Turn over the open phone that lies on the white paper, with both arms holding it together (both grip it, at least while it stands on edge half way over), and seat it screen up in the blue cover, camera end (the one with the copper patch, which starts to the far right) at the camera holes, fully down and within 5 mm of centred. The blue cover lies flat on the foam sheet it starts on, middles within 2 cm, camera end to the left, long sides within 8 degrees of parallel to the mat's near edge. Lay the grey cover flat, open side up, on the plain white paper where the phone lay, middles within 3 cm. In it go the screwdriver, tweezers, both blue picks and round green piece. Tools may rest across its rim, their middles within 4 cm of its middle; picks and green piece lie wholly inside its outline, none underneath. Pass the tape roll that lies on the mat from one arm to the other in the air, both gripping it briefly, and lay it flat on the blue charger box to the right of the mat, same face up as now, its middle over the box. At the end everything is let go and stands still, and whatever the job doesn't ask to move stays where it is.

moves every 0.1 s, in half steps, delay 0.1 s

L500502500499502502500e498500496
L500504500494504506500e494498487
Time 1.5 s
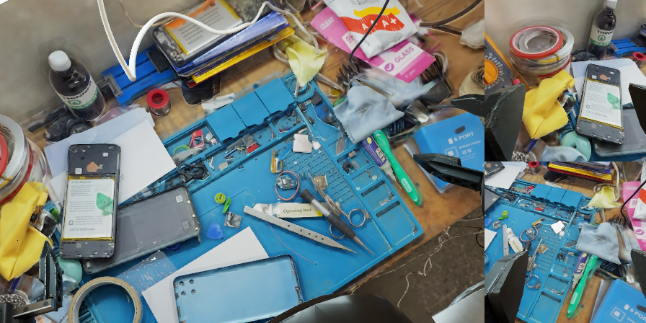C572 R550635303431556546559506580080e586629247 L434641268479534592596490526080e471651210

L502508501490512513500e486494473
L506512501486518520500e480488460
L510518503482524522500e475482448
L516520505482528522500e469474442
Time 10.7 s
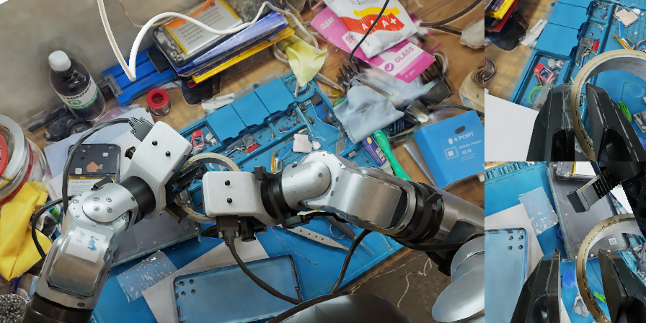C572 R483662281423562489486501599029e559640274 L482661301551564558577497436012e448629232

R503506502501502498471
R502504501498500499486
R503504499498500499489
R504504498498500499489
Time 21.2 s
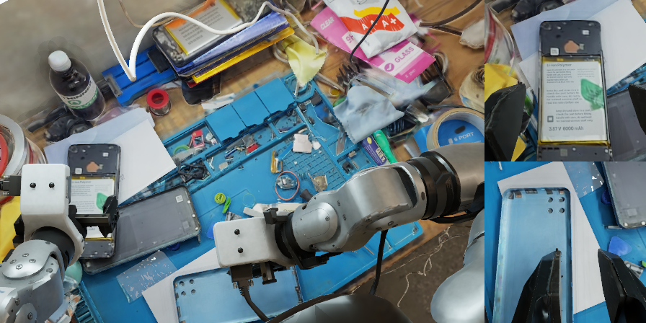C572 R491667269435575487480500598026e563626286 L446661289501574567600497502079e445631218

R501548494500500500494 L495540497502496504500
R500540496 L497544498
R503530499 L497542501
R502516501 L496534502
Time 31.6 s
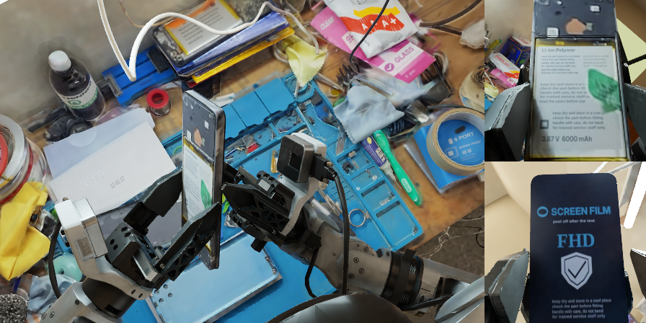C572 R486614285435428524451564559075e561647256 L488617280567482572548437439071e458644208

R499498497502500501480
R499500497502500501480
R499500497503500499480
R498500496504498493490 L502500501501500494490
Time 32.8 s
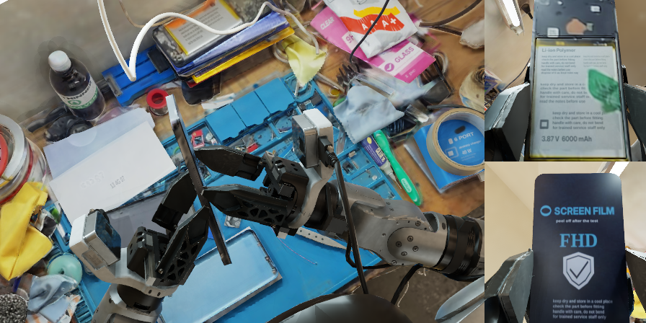C572 R485614284408463513483568571071e573636266 L488618281548442566515431429071e475652207

R498502499514500453490 L506500501518500455490
R500500500509500466490 L506502501512500468490
R502502501506500474490 L506502501509500477490
R502500501501500487490 L506500501504500489490
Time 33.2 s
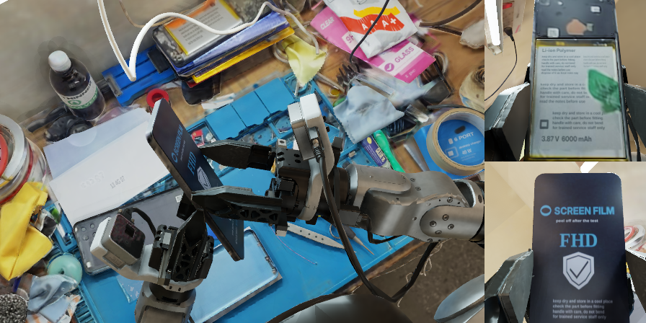C572 R484615284401487511500563578071e578627274 L489618281530425559497437422071e484653209

R503500502499500495490 L505500503
R502500504 L505500503
R502498504 L505500503
L506500501
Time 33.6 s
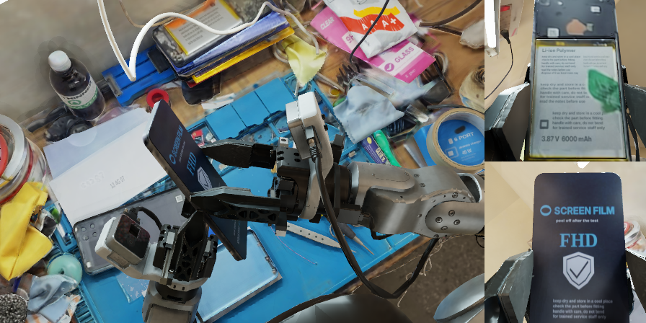C572 R484615284401491511503562579071e578625275 L489618281527424558495438422071e486653209

L506498501
L504498500
hold
hold
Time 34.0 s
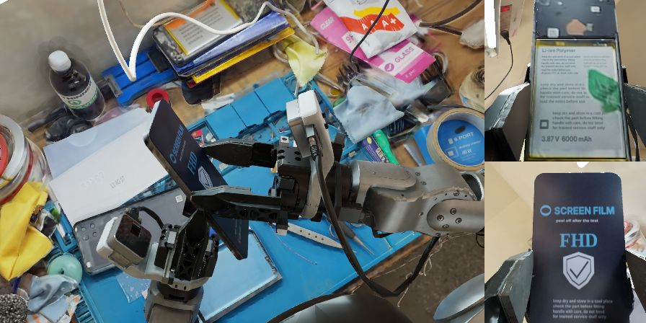C572 R485615284401492510503562579071e578624275 L489618281527423559495438422071e486653209

hold
hold
L502500501500500500514
L502500501500500500510
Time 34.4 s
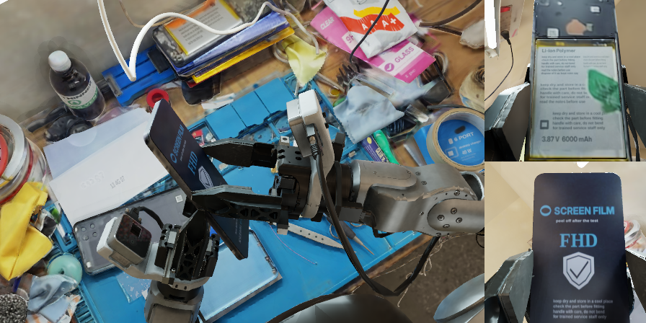C572 R485615284401492510503563578071e578624275 L489617281526423559496438421071e486653209

L503502499500502500508
L505502499
L504502500
hold
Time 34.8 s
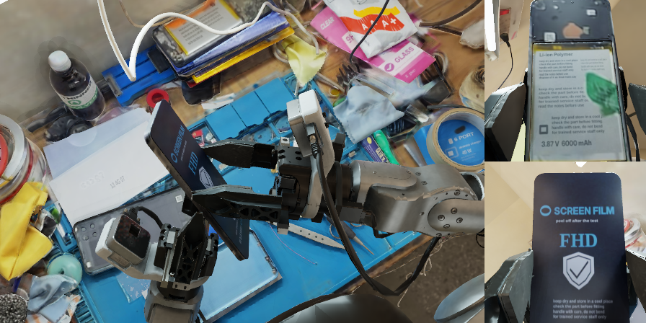C572 R485615284401492510503564577071e578624275 L489617281526423558496439421079e486653209

hold
hold
hold
L494504499
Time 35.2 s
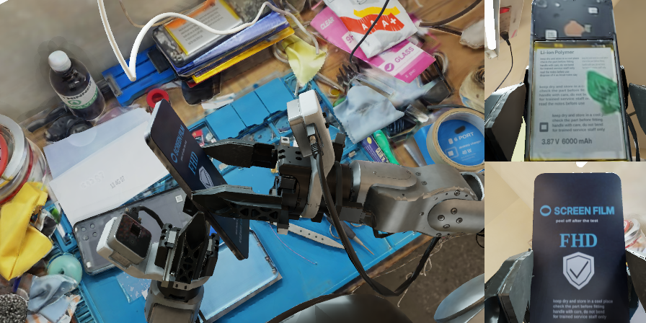C572 R485615284401492510503563578071e578624275 L489617281526423558496439421079e486653209

L487506495
L466510487498500503500
L448512481499500506500
R498510496506496494490 L424508471496500514500
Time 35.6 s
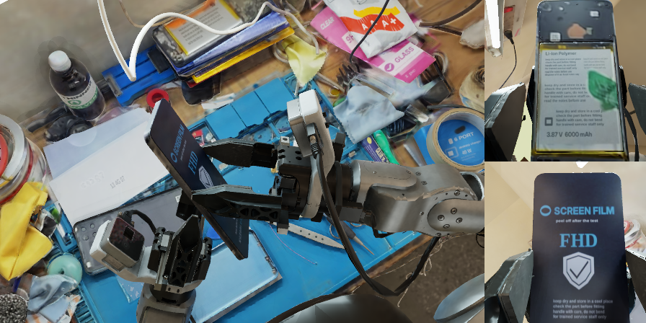C572 R485615284401491510503563578071e578624275 L486619280529425560498437422079e483653208

R497518493511490490490 L408502466494498522500
R492544486522480478490 L405502464491498534500
R491564480529470471490 L413504467490498541500
R490580478536464463490 L428514473488498551493
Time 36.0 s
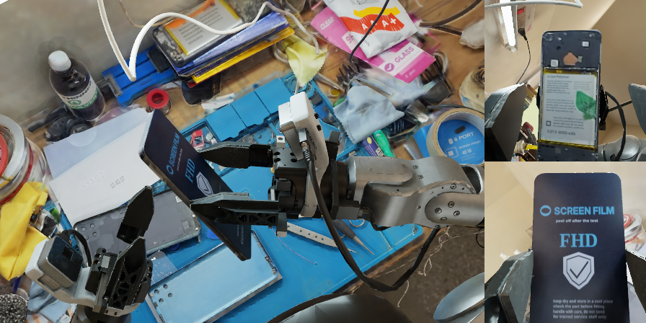C572 R484619282400497502500555583071e578622277 L473622275543436563509433426079e469649204

R490590478539462458490 L438522479489498558493
R490592478540462456490 L448532485487498565491
R492598479540462456490 L449536488486498566494
R495598481540462456490 L447534487487496569491
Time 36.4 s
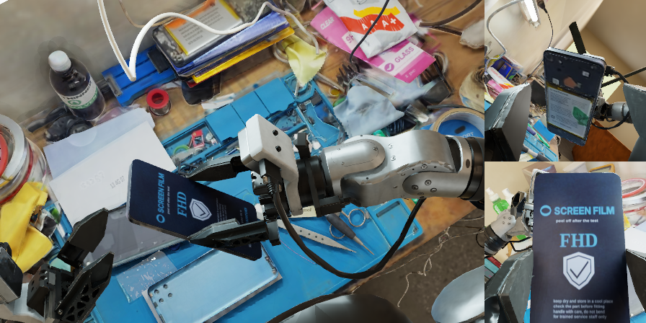C572 R482632277404522480488534593071e573619283 L463627271563461567531434432070e456641201

R495596481540462456490 L447532487488496572494
R496596484541464455490 L447534487488498572492
R499598483541464455490 L446532489488498572494
R499598486541464455490 L444532488488498572491
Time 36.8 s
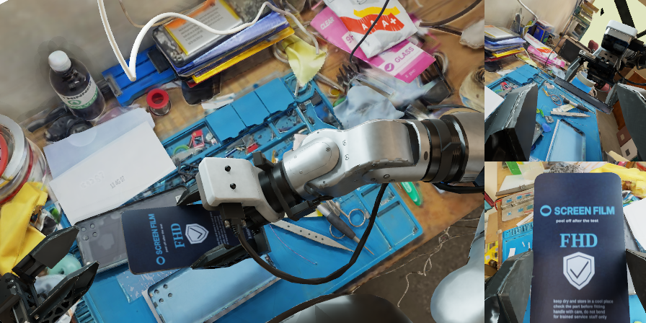C572 R480647273420549466470515594071e562619290 L456634269574497568556446437059e448633200

R499594490542466457490 L446530489488498572494
R500588496536472463490 L444528488489498573492
R503584502530480469490 L444528488489498573494
R502560508518490481490 L445524491492500572492e486452485
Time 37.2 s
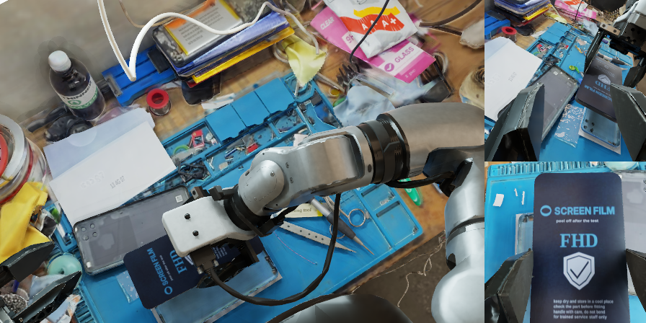C572 R479662269442573464451504587071e550619294 L448642266569533565573467440049e444625199

R501538510511496490490 L444522492490498571495e488452486
R502518513507502497490 L456514495493498554500
R498504508 L466506498498498538500
R496500507 L474496501503498523500
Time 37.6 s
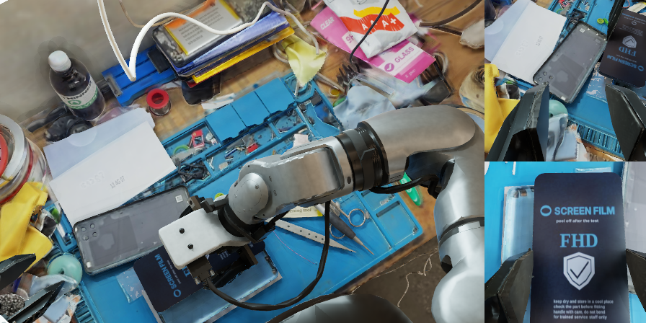C572 R480668269448579466448503585071e546620294 L442647264553560559579489440043e442619197

R497498505 L478490501504496512500
R497498505 L482486503505496508500
R497498505 L485484502505496508500
R497498505 L484484504506496506500
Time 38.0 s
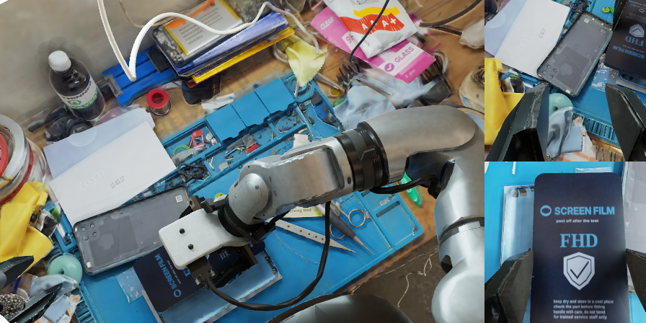C572 R480669269448579466448502585071e546620293 L441649263551563559579493439043e442618197

R498498503 L484484504506496506500
R498498503 L486486503504496505500
L490490501
L495494501
